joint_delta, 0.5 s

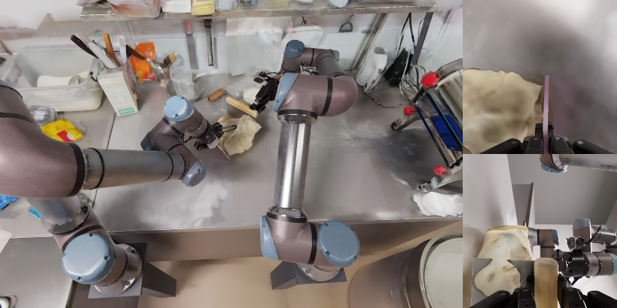R joints 79 -28 49 -22 -59 -88, 559 -161 125, -73 68 -2, -1 2 100, 28. L joints 39 -80 129 -161 -92 -87, 430 -3 88, 23 -31 -92, -54 75 -38, 7. Camera -143 -31 923, 53 -3 -85, -6 -100 0

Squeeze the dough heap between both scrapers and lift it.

R500490495516500500472 L501478492526499502494
